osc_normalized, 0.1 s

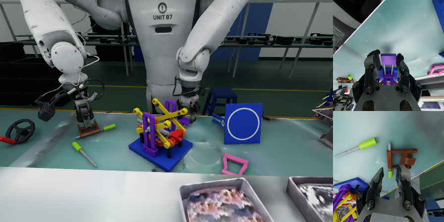R 341 -283 62, -5 -3 -100, -83 -56 5, 34. L 273 105 39, 1 -1 -100, 59 80 0, 41. Camera 844 18 394, -87 0 -49, 0 100 0

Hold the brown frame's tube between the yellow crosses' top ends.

[0.000, 0.000, 0.000, 0.000, 0.000, 0.000, 0.44, 0.013, -0.011, 0.000, 0.000, 0.000, 0.000, 1.00]
